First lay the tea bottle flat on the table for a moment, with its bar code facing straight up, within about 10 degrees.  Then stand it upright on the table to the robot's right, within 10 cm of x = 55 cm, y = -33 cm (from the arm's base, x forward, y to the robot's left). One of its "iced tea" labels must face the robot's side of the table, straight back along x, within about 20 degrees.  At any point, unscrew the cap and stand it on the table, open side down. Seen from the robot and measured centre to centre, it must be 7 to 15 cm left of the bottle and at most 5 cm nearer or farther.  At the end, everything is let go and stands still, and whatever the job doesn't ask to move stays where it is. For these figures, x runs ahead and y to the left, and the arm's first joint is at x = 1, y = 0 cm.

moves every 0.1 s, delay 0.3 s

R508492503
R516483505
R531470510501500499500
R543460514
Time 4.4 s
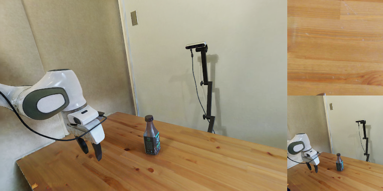C516 R438589374507599509581500442080e367489275

R554455517500499498500
R559455519
R562458521499499498500
R564460522
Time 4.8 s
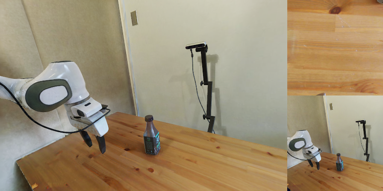C516 R445581377509599512581500441080e369489277

R565462522498498499500
R566463522498498499500
R562467521498498498500
R555472519
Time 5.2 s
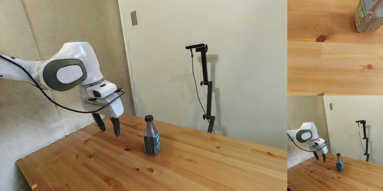C516 R461568382511598514580499440080e375488283

R546478516498498499500
R532485510
R527487507
R523488506499499499500
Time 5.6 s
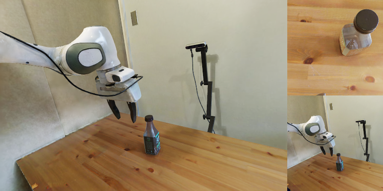C516 R477559388512598514580499441080e385488292

R522488505
R521489504
R518491502
R516492502
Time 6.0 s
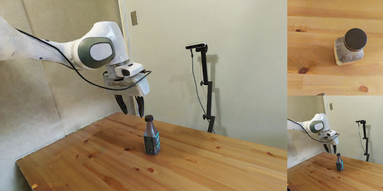C516 R484556391513598515580498441080e390489296

R515493502
R514493502
R515493502
R514493502
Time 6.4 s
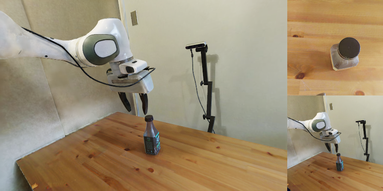C516 R487554392513598515580498440080e392490298

R511494501
R509495500
R507496499
R506496498
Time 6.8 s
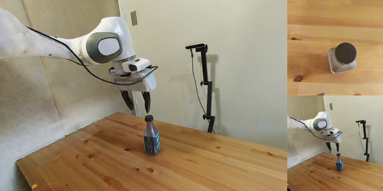C516 R490553393513598515580498440080e394490300

R505497498
R505497498
R505497499
R504498499
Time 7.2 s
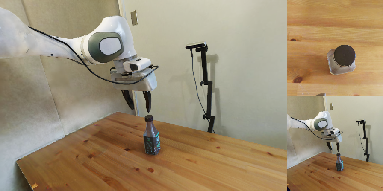C516 R490553393513598515580498440080e395491300

R504498499
R503498499
R503498499
R503498499
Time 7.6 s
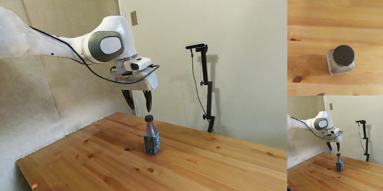C516 R491552393513598514581498441080e395491301

R503498499
R503498499
R503498499
R503499499
R502500499
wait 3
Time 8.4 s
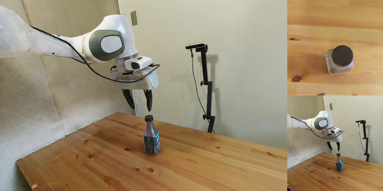C516 R492552393513598514581498441080e396491301

hold
R502500507499503500487
R504500513498507502487
R507501521498511504492
R509503529497515505500
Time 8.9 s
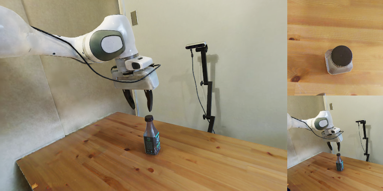C516 R492552393513598513581497442077e396491302

R510509534497517505500
R510513535496518505500
R509519532496518505500
R507522527496518506500
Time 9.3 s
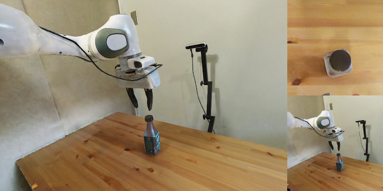C516 R494552396510599510576499435067e400493306

R505525521496518506500
R503525516496518505500
R500517513498514503500
R498514511498512502500
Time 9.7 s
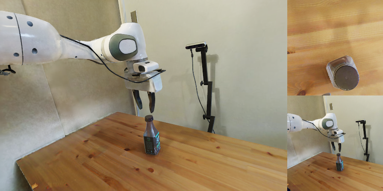C516 R496558403505600504565500424067e408499314

R496511508499510502500
R495510506499510502500
R496509506499508502500
R496509506500507501500
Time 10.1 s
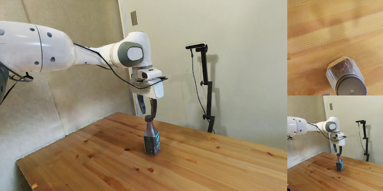C516 R498565405502600501556500417067e413503319

R496508506500505501500
R496509506501504500500
R496509506501504500500
R496508506501504500500
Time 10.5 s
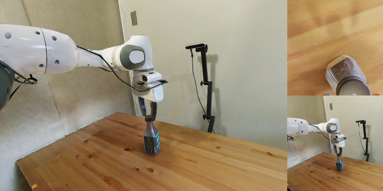C516 R498569405500600499552499415067e414504320

R496506506501504499500
R496504506502504499500
R496503506502504499500
R496502506502503499500
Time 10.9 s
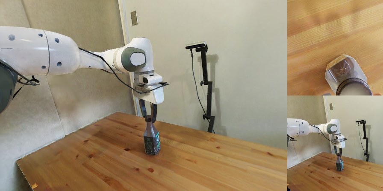C516 R498571405499600498552499414067e414505321

R496502506502503499500
R496502506502503499500
R496502506502503499500
R496502506502503499500
R495502505502503499500
R495501503
R495500501
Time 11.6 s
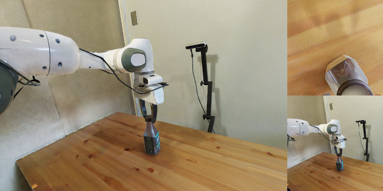C516 R498571406500600498551499414067e414505321

R496498499
R496497498
R496497498
R496497498
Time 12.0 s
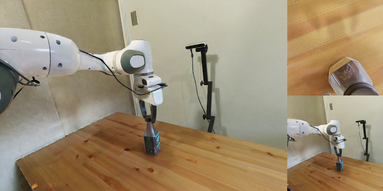C516 R498572407501600499550499413067e414505321

R496497499
R496497499
R495497499
R495497498
R495497498
R496497498
R496497498
R495497498
R495497499
R495497499
R495497499
R495497498
R495497498
R496497498
R496497499
R496497499
R496497499
R496497499501501501492
R496497499501501501492
R496497499501500501485
R496497499501500501485
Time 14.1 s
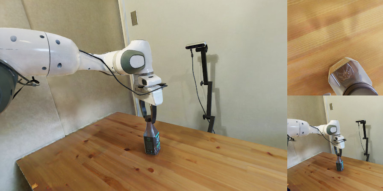C516 R498572407501600499549499413066e414505321

R496497499501500501485
R496497499501500501485
R496497499501500501485
R496497499501500501485
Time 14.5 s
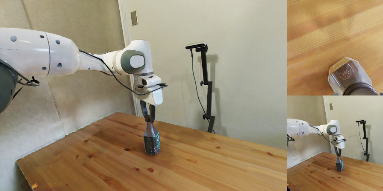C516 R498572407501600499549499413046e414505321

R496497499501500501492
R497498498500500501492
R498504498500500501492
R499512499
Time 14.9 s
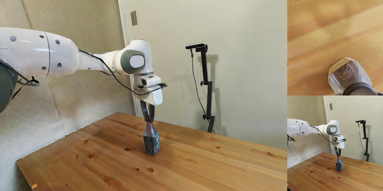C516 R498572407501600500549499413040e414505321

R499512499
R500509500
R500509500
R500509500
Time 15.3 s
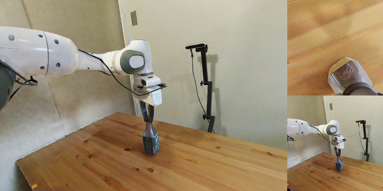C516 R497572407500600500549500413040e413504321

R501509500499477500490
R501509500499455500490
R501509500499437500490
R501509500499429500490
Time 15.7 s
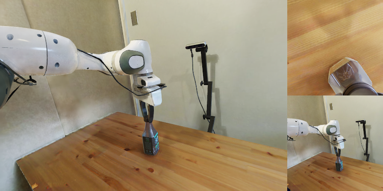C516 R497572406500600500550500413040e413504320

R502509499499426500490
R503509498499424499490
R504509498498424499490
R504509498498424498490
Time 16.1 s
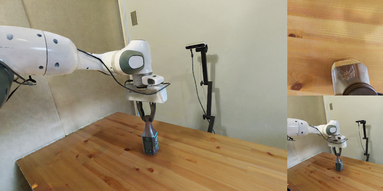C516 R496572407499600501589501455040e413504320

R504509498498424498490
R504509498498423498490
R504509497498423498490
R505509497498423498490
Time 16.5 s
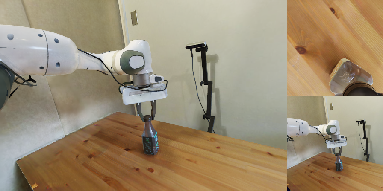C516 R496572407499600502596500530040e414504319

R506509496498424498490
R506509496498424498490
R507500496498446499490
R507492496498468499490
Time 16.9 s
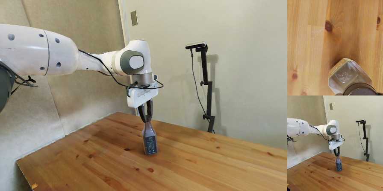C516 R495572408499600502547499588040e415504318

R508483496498485499490
R509475496498492499490
R509472495498495499490
R510474495498496499490
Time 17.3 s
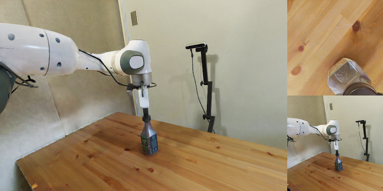C516 R495572408499600502498498600040e416504317

R510482495497497499490
R510490495497497499490
R510496495497497499490
R510499496497497499490
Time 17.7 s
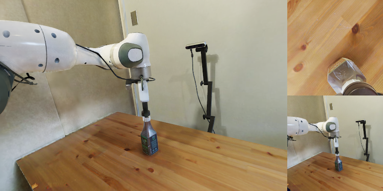C516 R495565408499600502495498600040e415503317

R510500496497497499490
R510500496497497499490
R510500496497497499490
R510500496497497499490
R510500496498497499490
R509500498499497500490
R508500500
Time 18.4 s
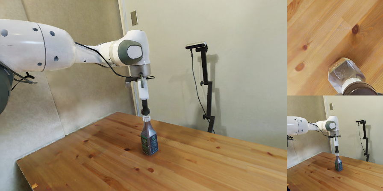C516 R495563407499600501495498600040e415503317

R508501501
R507501502
R506501502
R506501501
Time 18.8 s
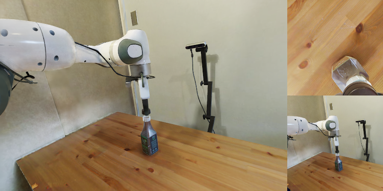C516 R495563406500600500493500600040e416504317

R506501501
R506501501
R506501501
R506501501
R506501501
R505501501
R503501501
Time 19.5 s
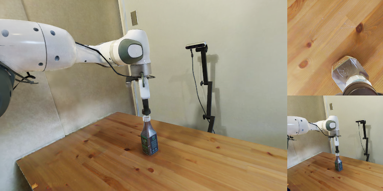C516 R496563406500600500493500600040e416504317

hold
hold
R498499500
R498499500
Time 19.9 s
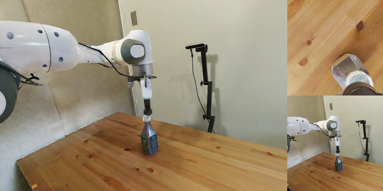C516 R498563407499600500492500600040e418505317

R498499500
R498499499
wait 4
R498495487499502499490
R497491475499503499490
R496494461499507499490
R494498449500511499490
R491503444500513500490
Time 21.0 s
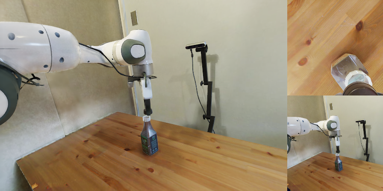C516 R498563406499600500492500600040e418505317

R488512445501516500490
R486520449502517500490
R485526452503518500490
R486521465503514500490
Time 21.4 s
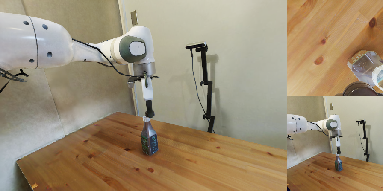C516 R500562395500600498499502600040e414501312

R486523467504515500490
R487525467504516500490
R488530464504518500490
R488523471504515500490
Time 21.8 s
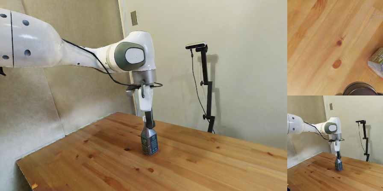C516 R499568382500600496510504599040e408496306

R488525471504515500490
R488527471505516499490
R489532468505518499490
R489524474505515499490
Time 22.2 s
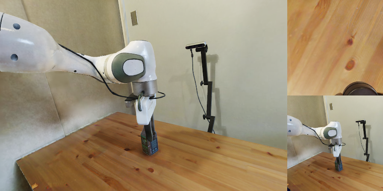C516 R498576374499600496521504598040e405494303

R489527474504515499490
R489529475504516499490
R489534473504518499490
R490526478504515499490
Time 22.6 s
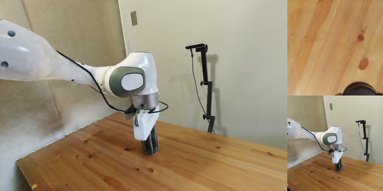C516 R497585366500600496531504595040e402493300

R491528478505514499490
R491529480505513499490
R491531481505512499490
R491524484504511499490
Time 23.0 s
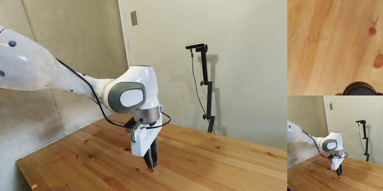C516 R497595361499600496540504591040e402492299

R492522488504509499490
R494519492504508499490
R495519494504507499490
R496518495504507500490
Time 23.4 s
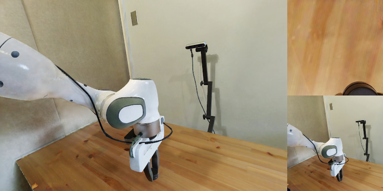C516 R496604356499600497545503589040e402492299

R497517495503506500490
R499516497503506500490
R500515498503506500490
R500515498503506499490
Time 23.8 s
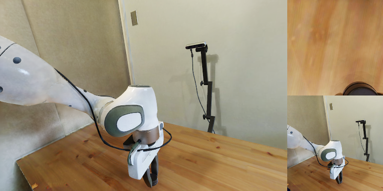C516 R495608355500600497546503589040e403492299

R500515498503506499490
R500514497503506499490
R500510497503506499490
R500507496503506499490
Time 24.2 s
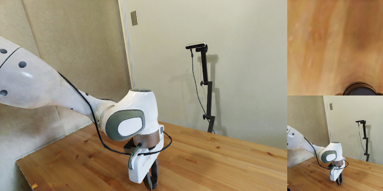C516 R494611355499600497546503589040e404493299

R500505496503506499490
R500504497503506499490
R499504497503506499490
R499504497503506499490
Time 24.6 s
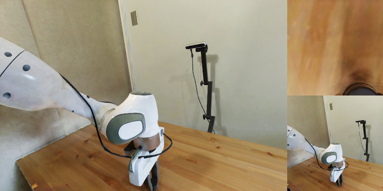C516 R495613355499600498546503589040e405493300

R499504497503506499490
R499504497503506499490
R499504497503506499490
R498503497502505500490
R497501498502504500490
R497499500
R498498501
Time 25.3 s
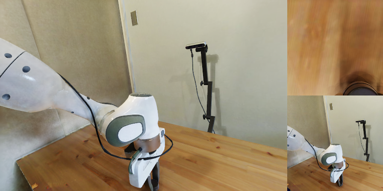C516 R495614354500600499549501587040e405493300

R497497501
R497497501
R497497501
R497497501
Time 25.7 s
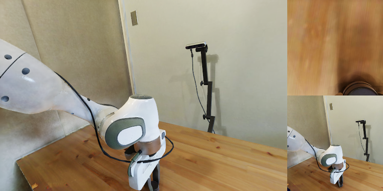C516 R495615353500600500550500586040e405493299

R498497501
R498497501
R498497501
R498497501
R498497500500500500540
R498497500500500500540
R498497500500500500530
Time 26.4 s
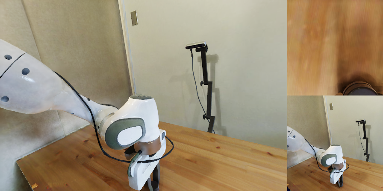C516 R495615354500600500551500586040e405493299

R498497500500500500510
R498497500
R498497500
R498498500
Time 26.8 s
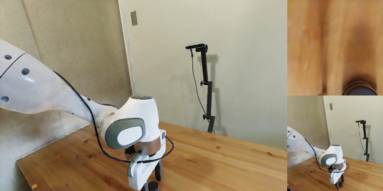C516 R495615354500600500551500586078e405493299

R493486500
R490474500
R473460503499500500500
R459451507498500499500
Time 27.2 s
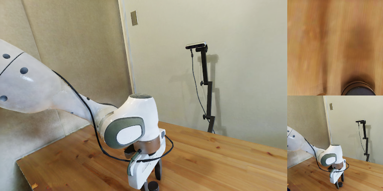C516 R495614354500600501551499586079e404493299

R451456511495502496500
R448464513493503493500
R450474512491504491500
R467485504491502492500
